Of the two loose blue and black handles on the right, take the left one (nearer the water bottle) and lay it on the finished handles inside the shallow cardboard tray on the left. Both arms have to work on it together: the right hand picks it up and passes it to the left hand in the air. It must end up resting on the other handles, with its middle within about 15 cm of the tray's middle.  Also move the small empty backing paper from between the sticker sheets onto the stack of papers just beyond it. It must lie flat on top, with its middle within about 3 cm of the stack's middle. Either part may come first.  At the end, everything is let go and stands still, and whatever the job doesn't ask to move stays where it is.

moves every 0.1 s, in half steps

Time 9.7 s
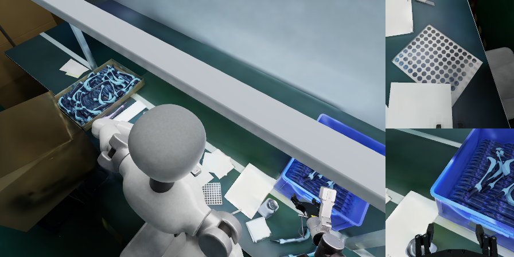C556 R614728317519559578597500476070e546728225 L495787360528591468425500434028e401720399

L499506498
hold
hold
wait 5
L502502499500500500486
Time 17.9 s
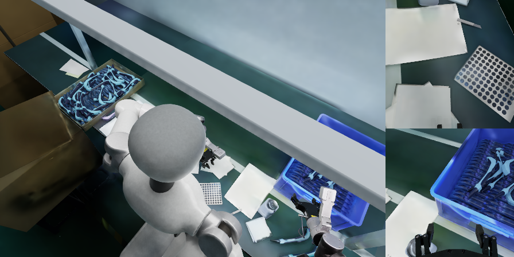C556 R614728317519559578597500476070e546728225 L525775375531588464425500434025e430705414

L538388488497496492507
L549392482496492491507
L553392475496492491509
L556392475497492490506
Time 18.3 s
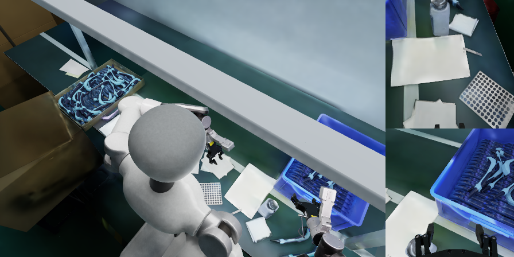C556 R614728317519559578597500476070e546728225 L535754371537586464429501430034e435700415

L557392477497492490508
L554394476496492491505
L554394476496492491507
L554392476497492490505
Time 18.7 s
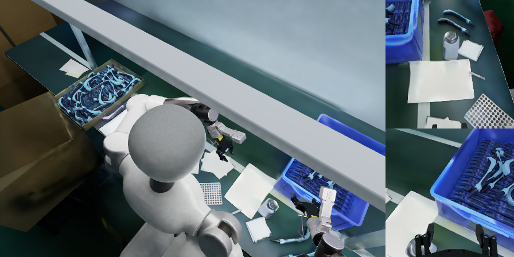C556 R614728317519559578597500476070e546728225 L545733367544582465434503425043e445696415

L554392476496492488508
L554392476495492489506
L534436488498496494500
L511478502
